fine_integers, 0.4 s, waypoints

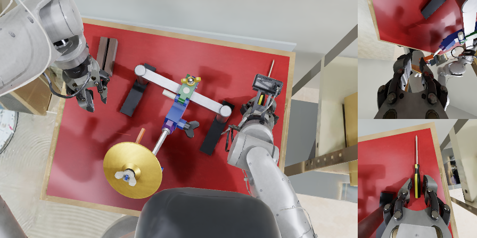R 459 -158 19, 67 -13 -73, -20 -98 -1, 28. L 373 236 209, -39 -26 -88, 46 -89 6, 17. Camera 179 26 1255, 16 2 -99, 13 -99 0
45920,-15803,1867,28473,-2942,11293,2804,37294,23636,20877,28164,6623,-6755,1715

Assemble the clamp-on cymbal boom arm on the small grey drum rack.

45664,-15621,5401,28551,-2909,11207,2924,37295,23626,20879,28167,6617,-6750,1648
